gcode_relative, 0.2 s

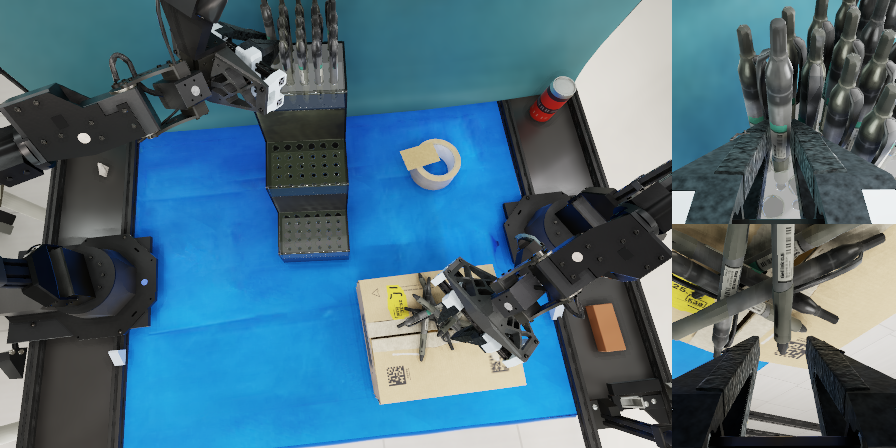R -153 -163 187, -20 31 -93, -84 -54 0, 25. L 235 64 379, 68 -64 -36, -69 -73 0, 8. Camera -146 18 779, 29 -3 -96, -11 -99 0

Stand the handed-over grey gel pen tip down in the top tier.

T1 G91 G1 X-1.0 Y1.2 Z-3.5 A0.0 B0.0 C0.0 S27.0
T2 G91 G1 X-0.1 Y0.0 Z-5.3 A0.0 B0.0 C0.0 S0.0
